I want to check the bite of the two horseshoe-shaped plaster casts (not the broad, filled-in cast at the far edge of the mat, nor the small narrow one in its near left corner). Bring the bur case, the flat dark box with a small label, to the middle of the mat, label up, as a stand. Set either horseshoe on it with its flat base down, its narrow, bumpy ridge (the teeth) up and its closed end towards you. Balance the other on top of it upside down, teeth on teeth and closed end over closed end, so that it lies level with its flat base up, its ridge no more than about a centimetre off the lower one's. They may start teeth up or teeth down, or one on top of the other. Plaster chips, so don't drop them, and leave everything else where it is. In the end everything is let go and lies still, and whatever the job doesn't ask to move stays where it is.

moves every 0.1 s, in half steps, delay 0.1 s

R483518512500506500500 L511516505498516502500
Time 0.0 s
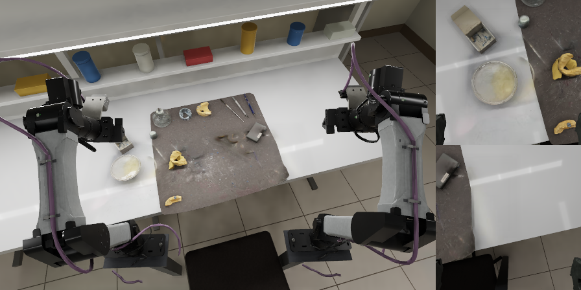C559 R589652359495590544600503506090 L412650348497587549600502502090

R467536525498510500500 L522532511495530505500
R454552534498516500500 L528542514493538507500
R453554543500522500500 L532538516495542507500
R460550546502526500500 L528532516497540506500
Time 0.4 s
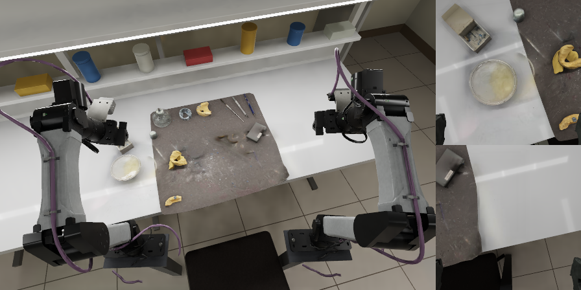C559 R581660362495591541600503505090 L414655349501589546599505488090

R462552549502528500500 L528530516499540506500
R462552551504530499500 L528530516499540504500
R460552552504530499500 L530532516497540504500
R458554550504530499495 L530532516497540504500
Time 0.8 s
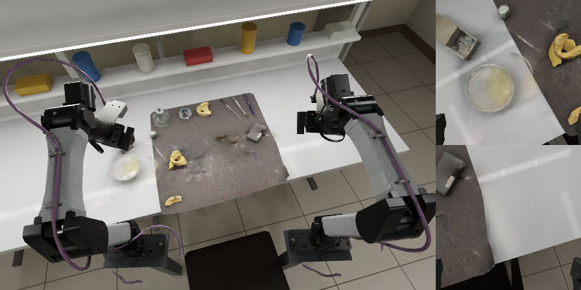C559 R574668367499592540600503497090 L416659351505590544596508473090

R456554550504532499495 L532534514497540504500
R456554550504532499500 L532534512497538504500
R456554550504530499500 L532534512496538503500
R458554548504530499500 L530532514494540503500
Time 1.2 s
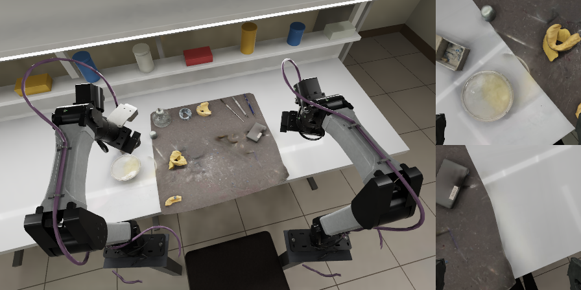C559 R565678374503592538599502486086 L420665354510591540590510457090

R458554546504530499500 L530534512494540503500
R456554546504530499493 L532534512494540503495
R454552548504528499493 L532534510496540503495
R454546550506528499500 L531534508496538503500
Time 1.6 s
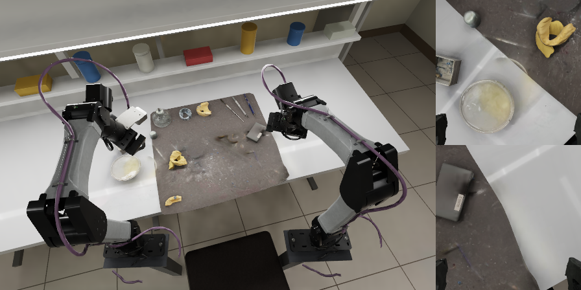C559 R558689380508593535597501475082 L423670356514593535580510441087

R453540553508528499500 L531536508494538503500
R451540553506528499500 L533536508494540503500
R452542551506528499500 L532536510494540503500
R452546549504526499500 L531536508494540503500
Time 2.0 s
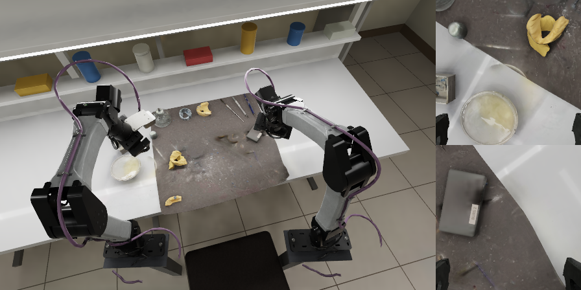C559 R549699387512593534594501465080 L426675359516594530568511428085

R453550545504526497500 L531536506492540503500
R453550545504524497500 L533536504492538503500
R453550543501524496500 L535540505490542503500
R455552542501526496500 L535542505490546503500
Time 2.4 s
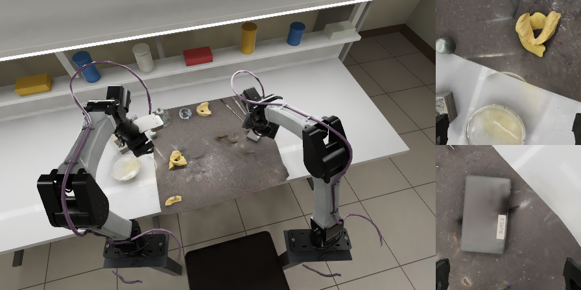C559 R539709395514594532589502455080 L431681362519595524552511415085

R470536530501522496500 L529534504492538503500
R489522510499516494500 L529534506494540503500
R507506495499510492500 L531534508495544505500
R511496494499506492500 L536544511491550505500
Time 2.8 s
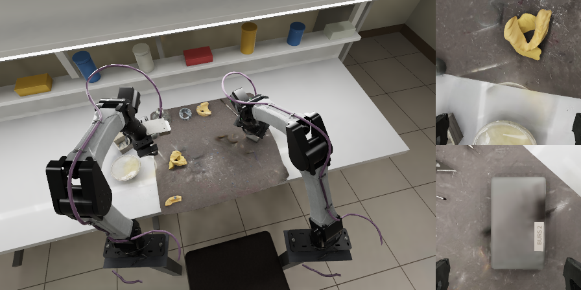C559 R534715399515593532586504449080 L434687364520596518537510408085

R510496497499504492500 L538548513491554507500
R510496497499504492500 L537542517493554507495
R508496497499502492500 L535538518495554507495
R508500497499502492500 L524520513497540504500
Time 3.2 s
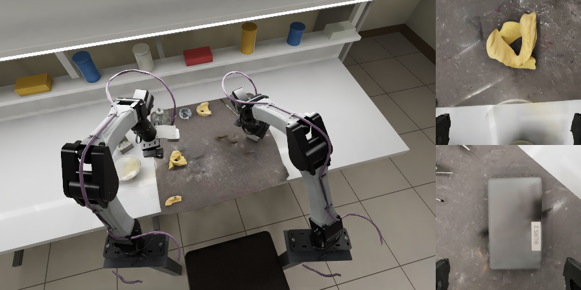C559 R535714399516593532585503447080 L440696366519598507512505401082

R505504495497500494500 L519520510497536504500
R503506496 L519518508495534505500
R500504498 L521522507495534505500
R498502500 L516518502495526505500
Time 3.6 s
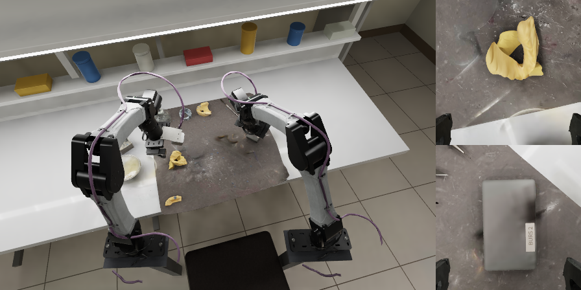C559 R535714398519593531585500447080 L444700369518598503494504400081

L512514498495522505500
L510508501494520503500
L512510502494520503500
L512512500492520503500
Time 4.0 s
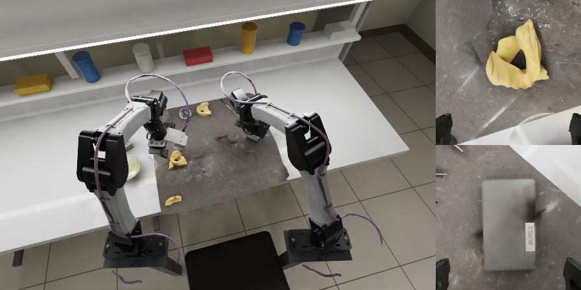C559 R535714398519593531585500447080 L446703371516599500483503402081

L514512496492520503500
L512512496492520503500
L509508495492516503500
L507504493492510501500
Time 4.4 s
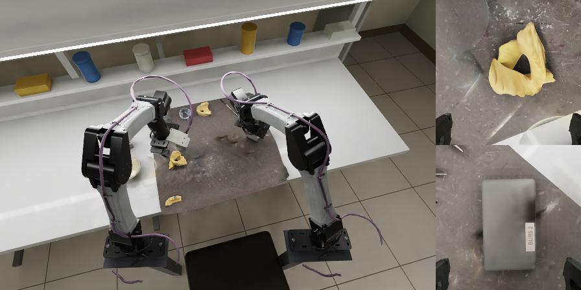C559 R535714398519593531585500447080 L447705372514599499476502403081

L505500491494506501500
L503498490494504501500
L503498490494504501500
L503498490494504501500
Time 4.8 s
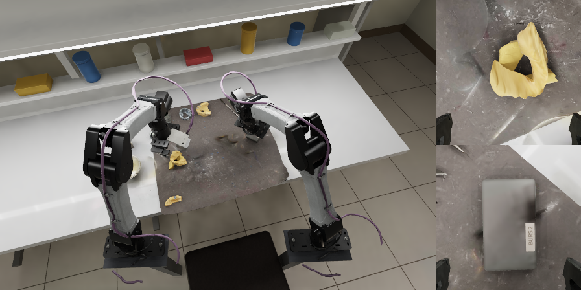C559 R535714398519593531585500447080 L448706372514599498473502404081

L503498490494502501500
L501500490494502501500
L501502490494500501500
L499502492
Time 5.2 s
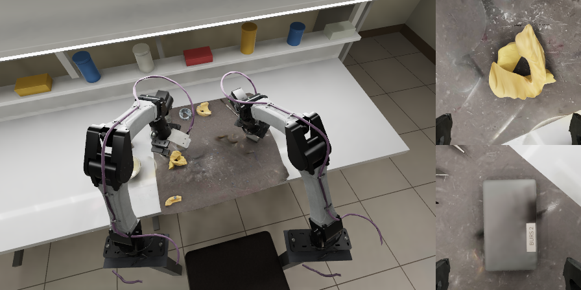C559 R535714399519593531585500447080 L448706371513599496472500404081

hold
hold
hold
hold
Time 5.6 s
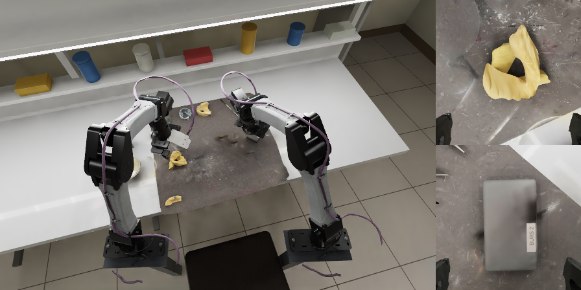C559 R535714399519593531585501447080 L448706371513599495472499404081

R507520507
R514538514
R516544514500498500500
R518550512
R520544513
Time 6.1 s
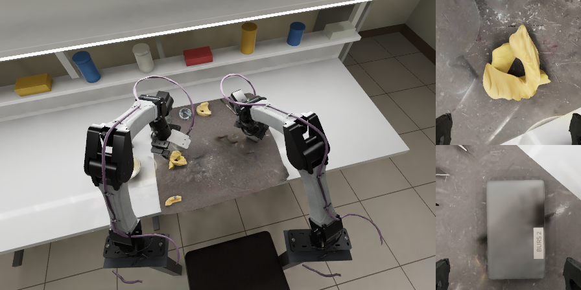C559 R535719400519593532585501448080 L448706371513599495472499404081

R518536516
R516530514
R513526508
R513524506
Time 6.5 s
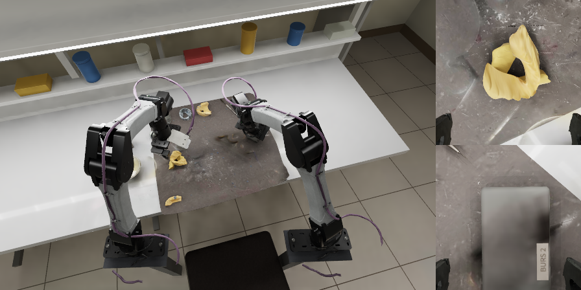C559 R536722402519593533585501448080 L448706371513599495472499404081

R515526504
R517528504
R519528504
R516524502
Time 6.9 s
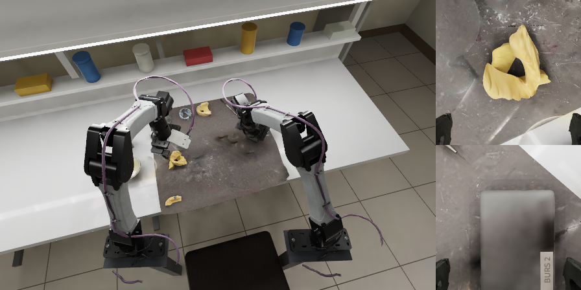C559 R537725403519592533585501448080 L448706371513599495472499404081

R514518500
R512514498
R512512496
R512512496
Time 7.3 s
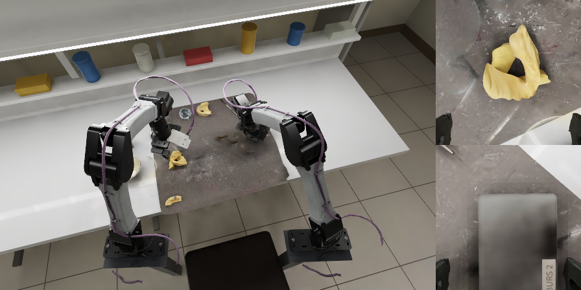C559 R537726404519592533585502448080 L448706371513599495472499404081

R512510496
R508508497
R502504498
hold
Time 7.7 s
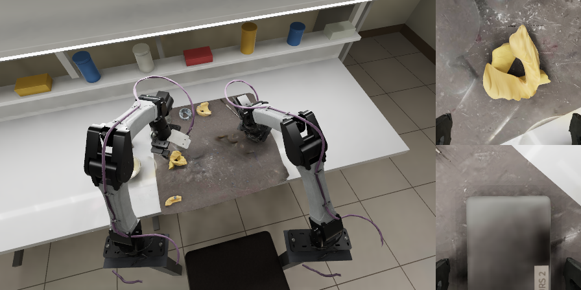C559 R539727403519593532585500448080 L448706371513599495472499404081

hold
hold
hold
R498498500500500500460 L510524497500502500500
R498498500500500500460 L519548491
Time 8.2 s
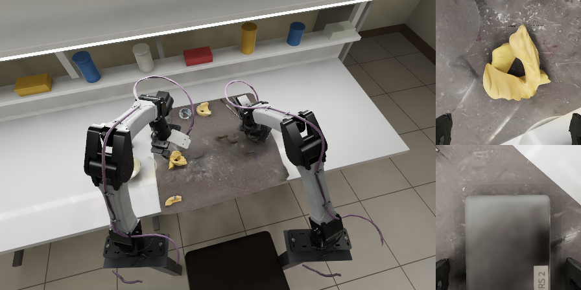C559 R539727403519593531585500448071 L448706371513599495472499404081

R498498500500500500478 L522568487
R498498502500500500486 L520582483
R498498502502500500486 L513572490
R498498502502500500486 L508558497
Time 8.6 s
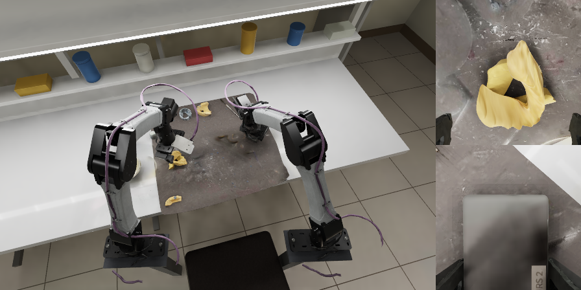C559 R539727403519593531585500448055 L451715369513599494470498405081

R496470503 L506536497
R496444501 L503524496
R486432500502486500490 L503516494
R480428499502472502490 L501514490
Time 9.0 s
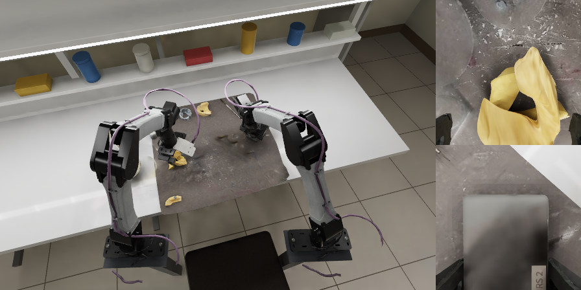C559 R539726403519593531585500448055 L452718371514599497471501404081

R471430492502458502490 L500514486
R462424491504450503490 L500514484
R454424490506446503490 L500514486
R451428492507442505490 L501510490
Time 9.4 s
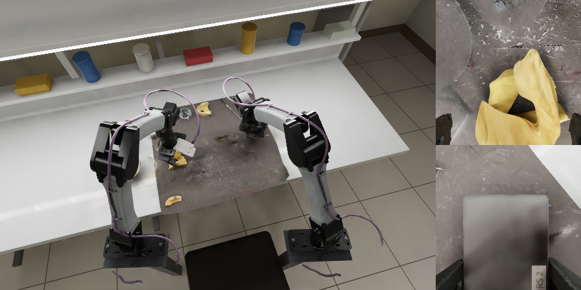C559 R536721402515594531593497464055 L452719370513599496471500404081

R445436493507442505490 L499504496
R442440492509442505490
R445444493509442505490
R445444493509440507490
